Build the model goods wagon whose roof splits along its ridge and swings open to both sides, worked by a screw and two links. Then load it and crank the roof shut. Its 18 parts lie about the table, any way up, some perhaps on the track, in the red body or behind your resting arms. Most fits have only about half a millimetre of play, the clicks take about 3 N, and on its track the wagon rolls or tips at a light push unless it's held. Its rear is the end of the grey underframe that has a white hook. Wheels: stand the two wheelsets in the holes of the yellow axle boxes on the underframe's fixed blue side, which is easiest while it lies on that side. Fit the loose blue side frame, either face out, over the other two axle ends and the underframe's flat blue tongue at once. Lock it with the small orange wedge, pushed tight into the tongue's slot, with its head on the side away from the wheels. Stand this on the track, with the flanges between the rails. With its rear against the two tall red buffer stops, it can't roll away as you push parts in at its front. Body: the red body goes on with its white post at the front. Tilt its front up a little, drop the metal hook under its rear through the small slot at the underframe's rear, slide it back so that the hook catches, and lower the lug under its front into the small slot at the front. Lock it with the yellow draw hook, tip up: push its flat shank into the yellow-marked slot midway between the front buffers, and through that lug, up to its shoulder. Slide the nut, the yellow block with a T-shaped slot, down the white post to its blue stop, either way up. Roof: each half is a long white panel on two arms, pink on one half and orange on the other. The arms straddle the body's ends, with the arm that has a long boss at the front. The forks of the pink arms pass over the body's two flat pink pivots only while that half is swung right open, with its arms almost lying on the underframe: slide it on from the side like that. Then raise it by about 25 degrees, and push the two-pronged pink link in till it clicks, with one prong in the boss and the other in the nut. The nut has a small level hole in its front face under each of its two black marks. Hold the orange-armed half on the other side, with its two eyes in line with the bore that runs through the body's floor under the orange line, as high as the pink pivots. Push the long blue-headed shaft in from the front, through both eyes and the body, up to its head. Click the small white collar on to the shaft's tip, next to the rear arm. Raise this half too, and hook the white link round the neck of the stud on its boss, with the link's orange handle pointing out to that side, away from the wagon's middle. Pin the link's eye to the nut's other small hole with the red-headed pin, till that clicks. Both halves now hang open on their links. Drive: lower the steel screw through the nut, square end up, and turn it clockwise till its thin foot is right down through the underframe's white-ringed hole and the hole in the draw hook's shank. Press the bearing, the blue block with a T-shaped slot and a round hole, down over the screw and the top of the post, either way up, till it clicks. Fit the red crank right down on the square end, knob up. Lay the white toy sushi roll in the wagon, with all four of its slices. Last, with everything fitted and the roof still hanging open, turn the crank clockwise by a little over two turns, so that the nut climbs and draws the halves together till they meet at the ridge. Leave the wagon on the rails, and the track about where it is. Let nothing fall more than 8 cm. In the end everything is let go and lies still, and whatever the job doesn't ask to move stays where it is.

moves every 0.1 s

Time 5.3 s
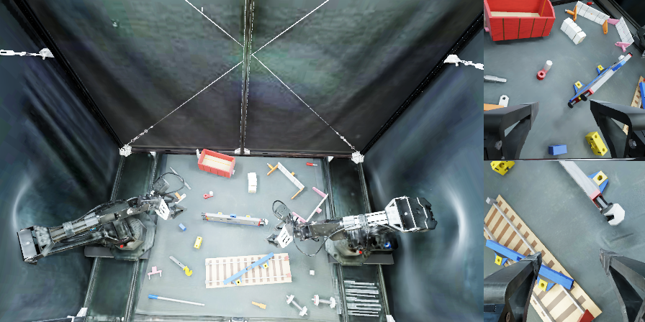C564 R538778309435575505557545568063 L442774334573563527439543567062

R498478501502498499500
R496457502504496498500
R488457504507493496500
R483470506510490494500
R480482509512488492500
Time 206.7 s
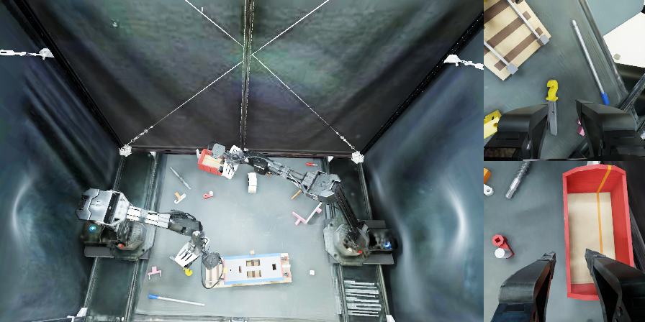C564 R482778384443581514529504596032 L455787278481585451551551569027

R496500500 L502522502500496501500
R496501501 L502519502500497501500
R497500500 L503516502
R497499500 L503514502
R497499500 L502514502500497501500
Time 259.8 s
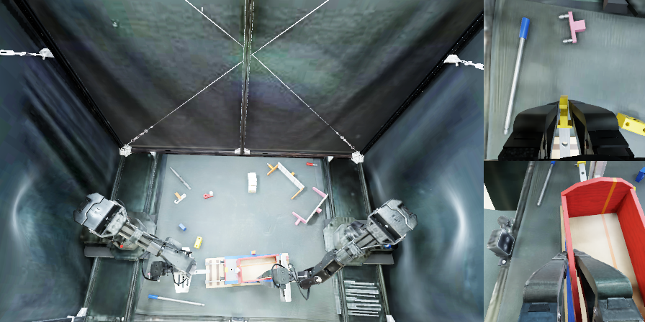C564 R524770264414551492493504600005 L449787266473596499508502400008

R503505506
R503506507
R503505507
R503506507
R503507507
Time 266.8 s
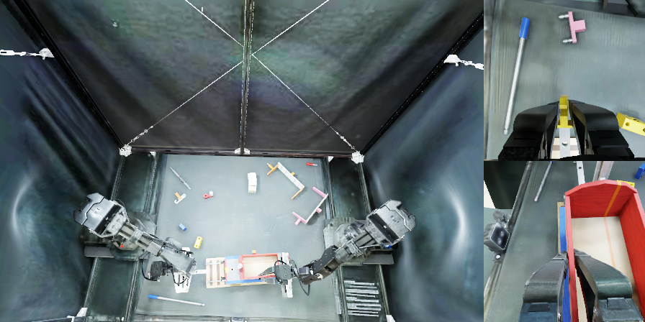C564 R526773267413549490491504600005 L449787266473596499508502400008

R503500500
R502500501
R500500501
R499499501
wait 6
R499503501500500498496
R497504500501500497496
R496505501500501496496
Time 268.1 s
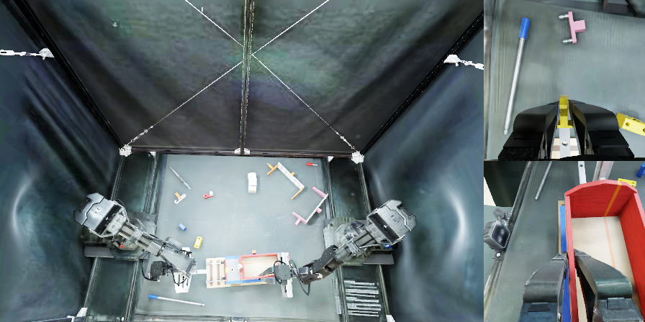C564 R526774267414551490491504599005 L449787266473596499508502400008

R495505501500501496496
R496506501500501495496
R496505501500501496496
R496505501500501496496
R496505501500501496496
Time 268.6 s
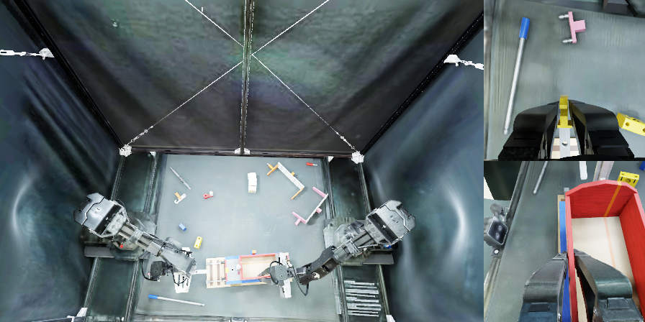C564 R525775266417555490491504599005 L449787266473596499508502400008

R496505501500501496496
R496505501499501496496
R496505501499501495496
R496505501500501495496
R497504501499501497496
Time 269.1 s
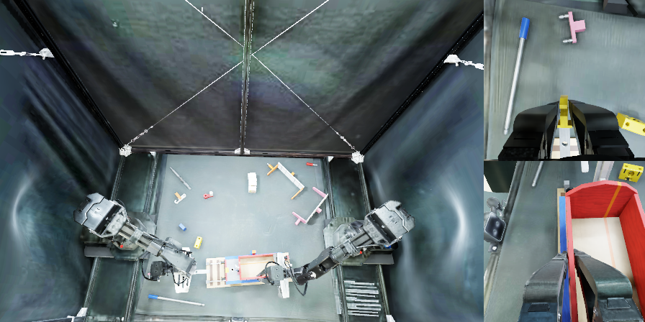C564 R524776266421560490491504599005 L449787266473596499508502400008

R498503501
R499502502
R499502502
R499500501
R499501502
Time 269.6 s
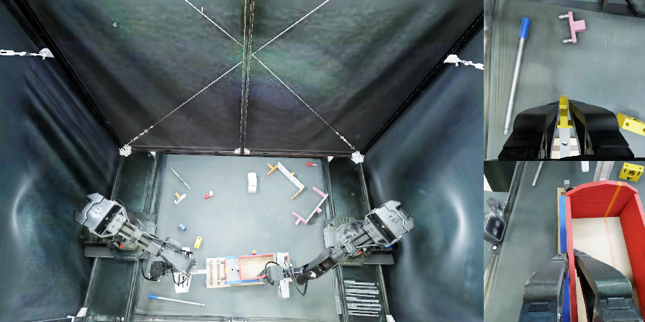C564 R524776266421560490491504599005 L449787266473596499508502400008

R499501502
R499501502
R499501501
R499501502
R499501502
hold
R499502501
R499501502
R499501502
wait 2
R499501502
hold
R499501502500501500514
R499501501500501500511
R498491501500501500508
R499482500
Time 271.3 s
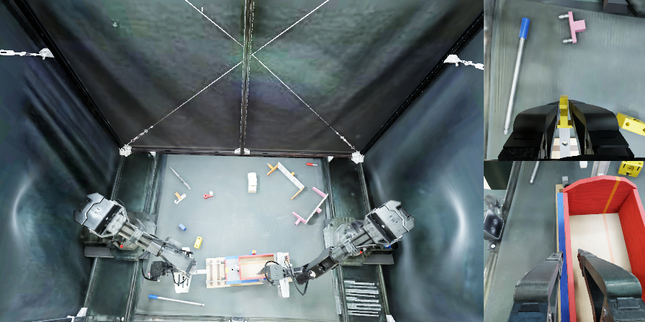C564 R524777267422562491492505600015 L449787266473596499508502400008

R497473499
R495468497
R493461500499501502500
R492455504500502501500
R492464503
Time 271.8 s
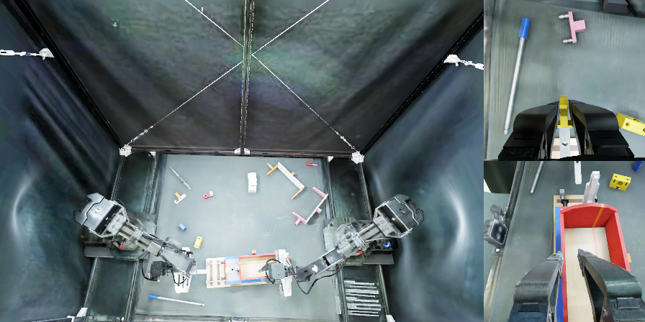C564 R524764268423563493492501600015 L449787266473596499508502400008

R488477515502506498500
R484485526507508496500
R482487529508509496500
R483490532509509493500
R484491534510508489500
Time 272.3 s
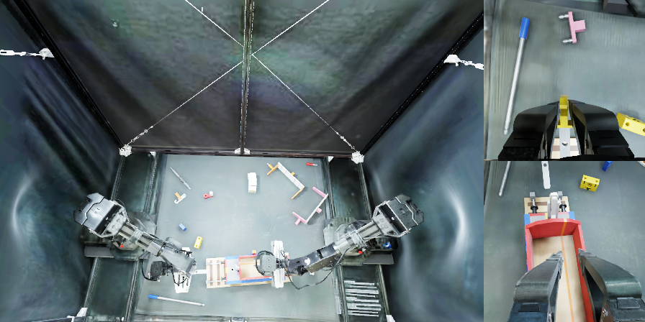C564 R520760278428569507501491600015 L449787266473596499508502400008

R487492527507506491500
R491493527505505489500
R494494528505503485500
R497494527502501481500
R499495523499499480500
